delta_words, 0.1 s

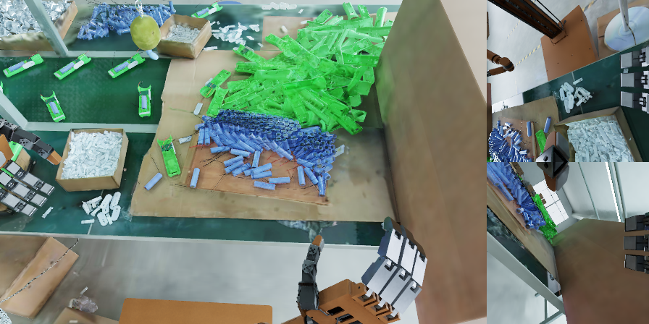R 212 726 251, 2 34 94, -100 0 2, 114, tips -129 -30 147, -226 -162 111, -204 -195 108, -176 -221 96. L -568 726 462, 92 35 -18, -38 67 -64, 114, tips -133 41 141, -208 171 111, -183 201 106, -152 224 99. Camera 884, -2 83 56, 100 3 0

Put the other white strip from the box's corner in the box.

R right 2 down 1 near 1t500500500m500500500r501500501 L left 18 up 7 away 14 tipnear 1 ccw 15 tipright 4 close 1t500500500m500500500r499500500
